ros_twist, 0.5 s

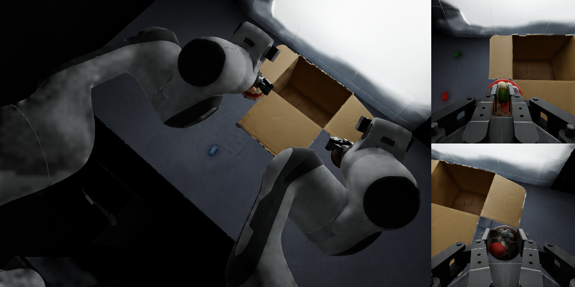R 787 -153 279, 52 14 -84, 26 -97 -1, 36. L 783 122 284, 54 1 -84, 1 -100 0, 13. Camera 420 -74 998, 23 21 -95, 66 -75 0

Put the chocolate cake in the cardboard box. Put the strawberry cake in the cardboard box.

right_twist: {linear: {x: -0.001, y: -0.001, z: 0.000}, angular: {x: 0.00, y: 0.01, z: 0.00}}
right_gripper: {position: 0.000}
left_twist: {linear: {x: 0.085, y: -0.056, z: -0.008}, angular: {x: 0.03, y: -0.07, z: 0.10}}
left_gripper: {position: 0.000}
